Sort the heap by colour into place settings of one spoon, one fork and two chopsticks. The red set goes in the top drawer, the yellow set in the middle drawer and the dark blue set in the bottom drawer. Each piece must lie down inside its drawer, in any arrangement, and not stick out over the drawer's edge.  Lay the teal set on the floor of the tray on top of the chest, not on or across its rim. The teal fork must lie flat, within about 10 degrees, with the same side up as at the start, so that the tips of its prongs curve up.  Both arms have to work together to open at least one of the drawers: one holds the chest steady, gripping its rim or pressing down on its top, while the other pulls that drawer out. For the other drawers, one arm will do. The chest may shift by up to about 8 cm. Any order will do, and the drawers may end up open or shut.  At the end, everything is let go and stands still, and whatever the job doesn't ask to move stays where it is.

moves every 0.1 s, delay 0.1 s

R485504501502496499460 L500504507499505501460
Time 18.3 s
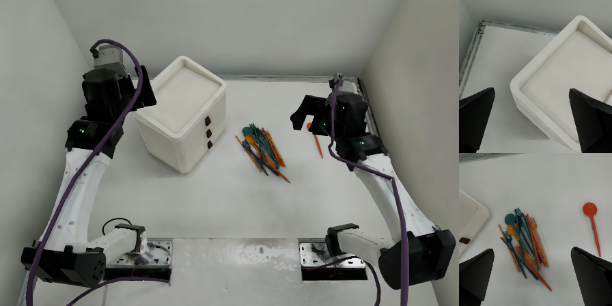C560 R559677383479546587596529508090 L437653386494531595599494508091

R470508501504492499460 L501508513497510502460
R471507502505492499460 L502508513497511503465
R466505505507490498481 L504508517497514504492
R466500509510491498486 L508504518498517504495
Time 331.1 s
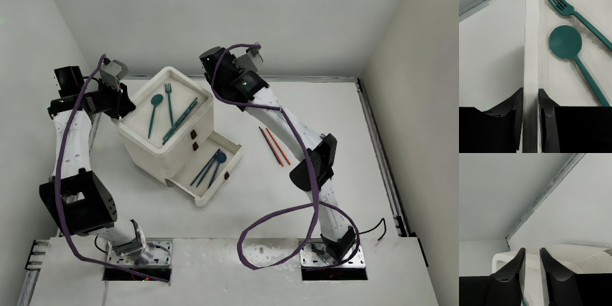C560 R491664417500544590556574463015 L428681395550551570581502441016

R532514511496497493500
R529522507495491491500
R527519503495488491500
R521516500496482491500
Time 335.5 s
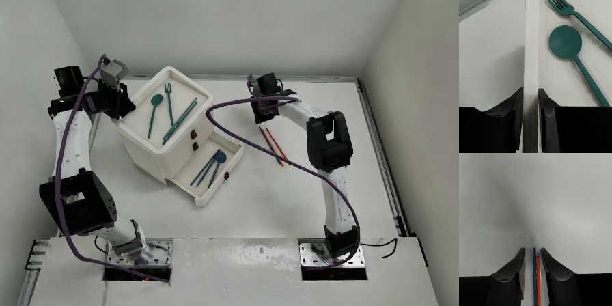C560 R530735422479583551593502537015 L428681395550551570581502441016

R499501498
hold
hold
hold
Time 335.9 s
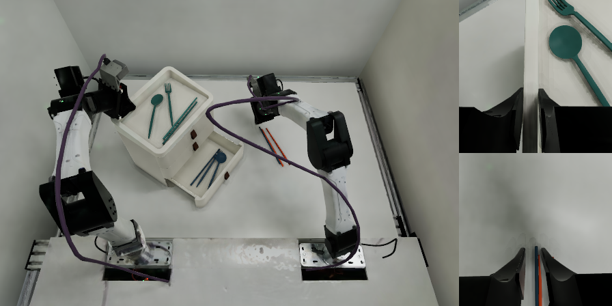C560 R529735421478584550593503537015 L428681395550551570581502441016

R503504499
R505507498499500499500
R506511497498500498500
R506516496497500498500
R505519495497500498500
R504520495496500498500
R504518495497500498500
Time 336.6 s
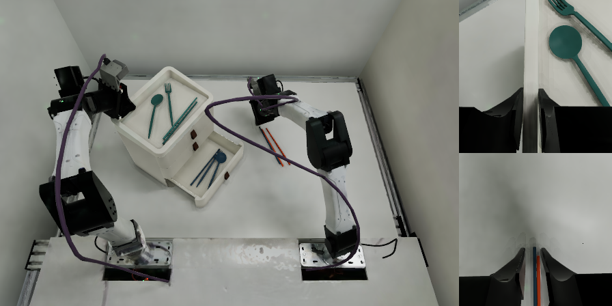C560 R530737421478585548593502537015 L428681395550551570581502441016

R504516495497500498500
R504514495497500498500
R504514495
R503513496
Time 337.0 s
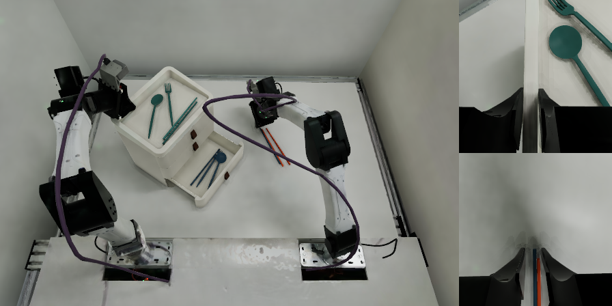C560 R530740420479586547593502537015 L428681395550551570581502441016

R503510496
R503508497
R503507497
R503507497
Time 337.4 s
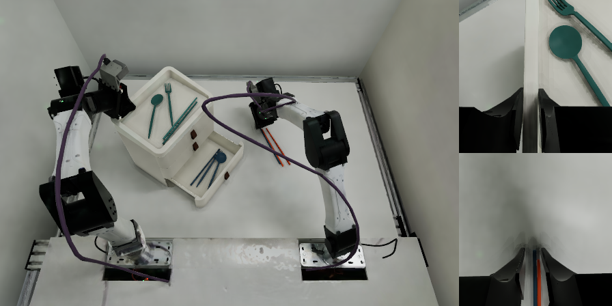C560 R530742420480587546593502537015 L428681395550551570581502441016

R503507497
R503506497
R502505498
R502505498
R502505497
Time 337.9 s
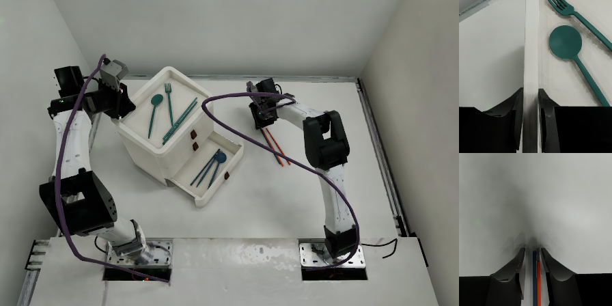C560 R530742420479586546593502538015 L428681395550551570581502441016

R502505496
R502505496
R502505495
R502505495
R502504495
R502505495
R502503495
R502502495
R502502495497500499485
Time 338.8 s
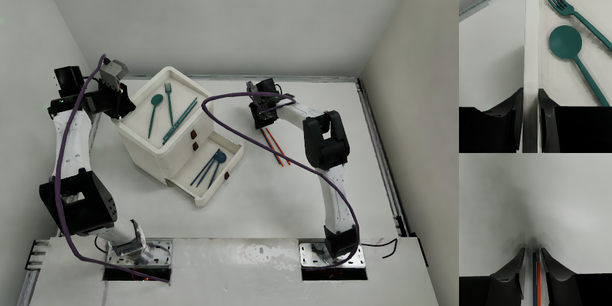C560 R530742421479586547593502538015 L428681395550551570581502441016

R502502495497500499485
R502502495497500500492
R500502495
R501502495
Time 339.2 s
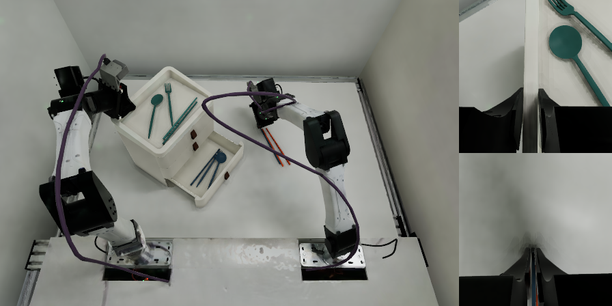C560 R531742421480586547593502537003 L428681395550551570581502441016

R500502495
R500494496498500500497
R500487497499500500497
R501475495499501500497
R502462493499503500497
R506452485500509500497
R508441481502515501497
R510432479506522502497
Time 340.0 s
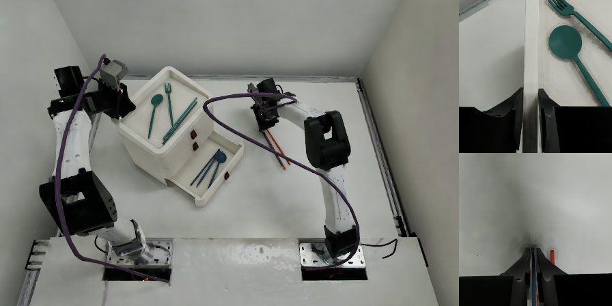C560 R533741416483590540594502535003 L428681395550551570581502441016

R513429479509526502497
R513431479509529501497
R512438477509529501497
R513443475508530501497
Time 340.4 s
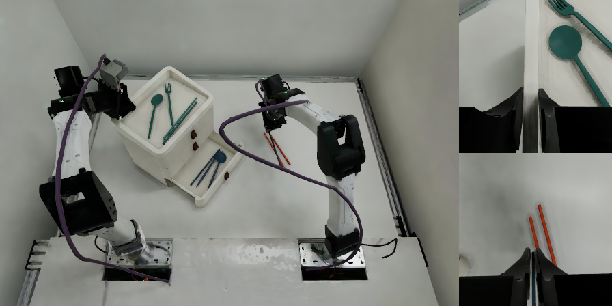C560 R538727408492590543599502515003 L428681395550551570581502441016

R515447472507530500497
R514450477507527500497
R512453482508524500497
R509464490508517500497
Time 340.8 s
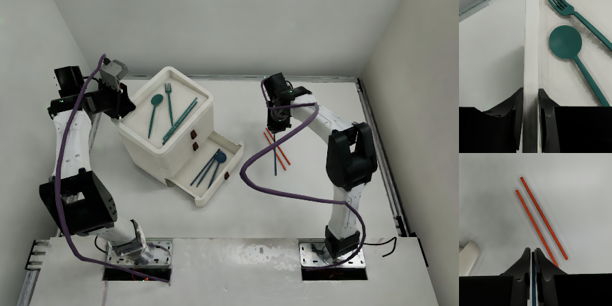C560 R541717400504590543600500491003 L428681395550551570581502441016

R506473496507512500497
R503478501507507500497
R501480504508505500497
R500479506509504500497
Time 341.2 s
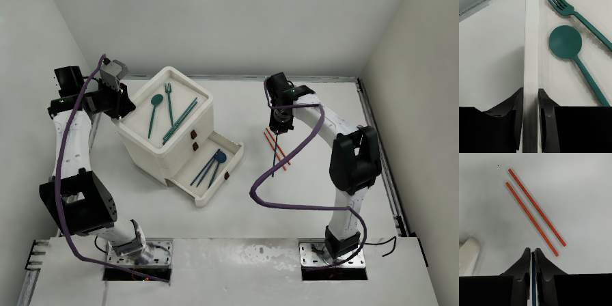C560 R543714397508590542598500481003 L428681395550551570581502441016

R500479507509503500497
R499479507508502500497
R498483506507501501497
R498489506505501501497
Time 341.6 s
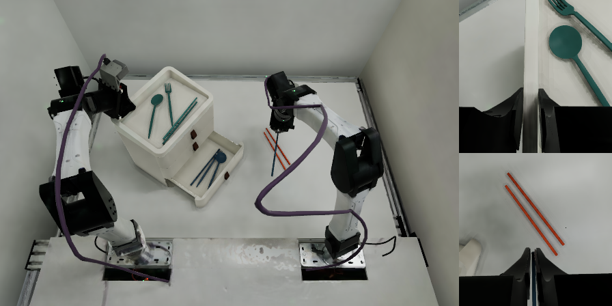C560 R544711397510589545598500479003 L428681395550551570581502441016

R498495505503500501497
R497499505
R497500504
R498501503
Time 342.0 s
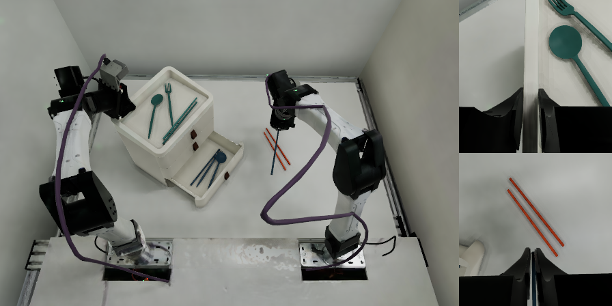C560 R544709398510587548598501478003 L428681395550551570581502441016

R498501502
R498501502
hold
hold
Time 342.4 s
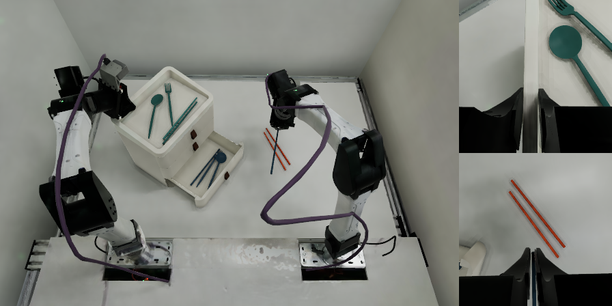C560 R543709398510587549598501478003 L428681395550551570581502441016

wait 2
R484500500502501503497
R469499499505503506497
R471499499505503506497
R465499499507505508497
R466499501508507508497
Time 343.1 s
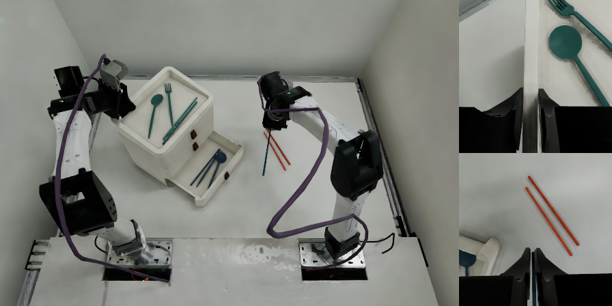C560 R535708397505586552598506480003 L428681395550551570581502441016

R462500501509509509497
R457501499510509510497
R456502499510509510497
R459504501509510510497
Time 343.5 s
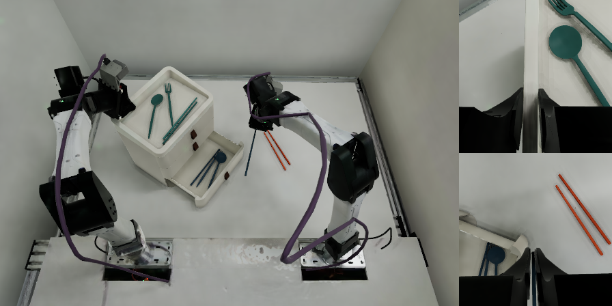C560 R522705396499581559596518477003 L428681395550551570581502441016

R461507501509510510497
R460509502509510510497
R460508502509510509497
R461515501508510508497
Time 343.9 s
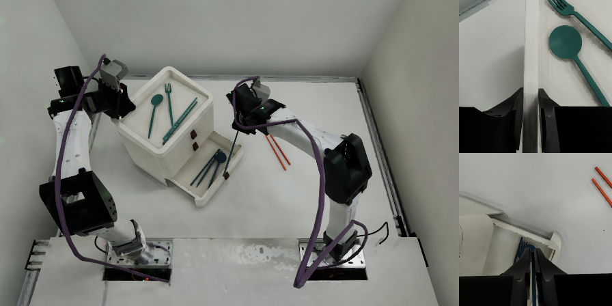C560 R508704395494574567592530475003 L428681395550551570581502441016

R462521501506510506497
R473519504505509504497
R484526504502507501497
R494531503500505498497
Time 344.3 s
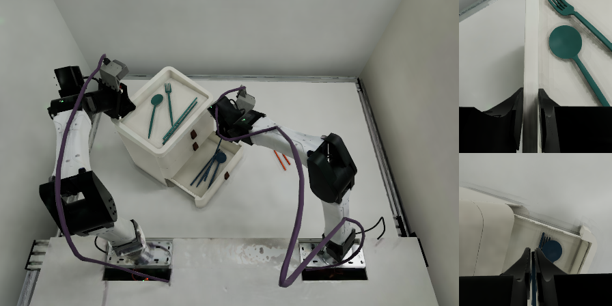C560 R496710393493572569589535472003 L428681395550551570581502441016

R500525505500504497497
R501530502498503495497
R502532499497502494497
R502531498497502494497
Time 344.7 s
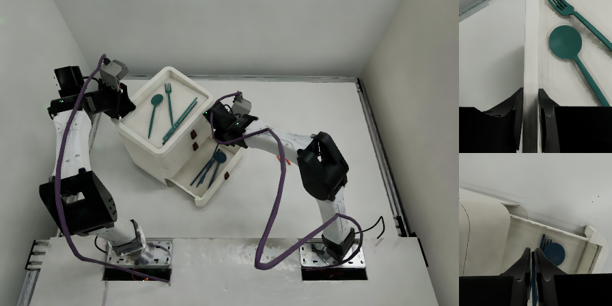C560 R494717393496573569589533470003 L428681395550551570581502441016

R502527498498502495497
R502522499498502496497
R502518500499502496497
R503516500499502496497
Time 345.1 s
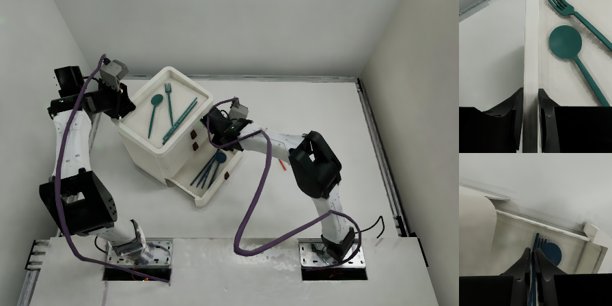C560 R494724392498575566591529470003 L428681395550551570581502441016

R503516500499502496497
R503515500499502497497
R503514500500502497497
R503514501499501497497
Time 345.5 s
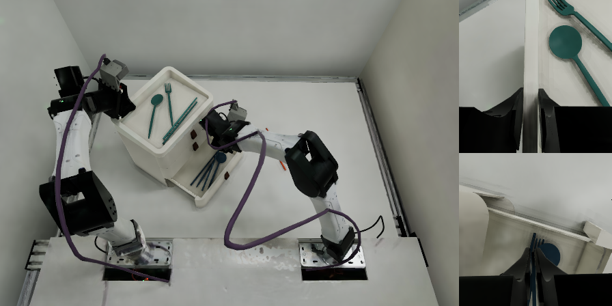C560 R494728391500576565591527469003 L428681395550551570581502441016

R503512501500501497514
R504510501500502497512
R504508501500502497510
R503507501
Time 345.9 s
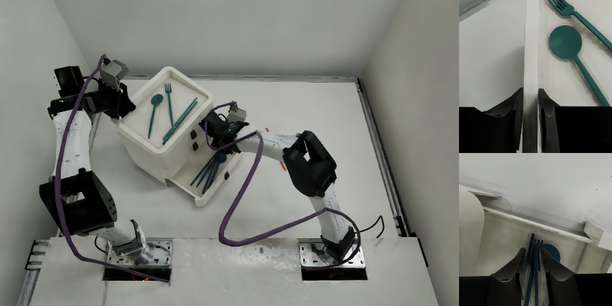C560 R494729391500577564592526469014 L428681395550551570581502441016

R503506501
R504507501500502497500
R505506500
R505504499
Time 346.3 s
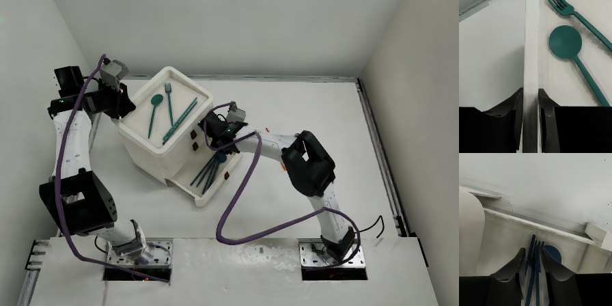C560 R493730392501576565592525469015 L428681395550551570581502441016

R504502499
R503501499
R502501498
R501501498
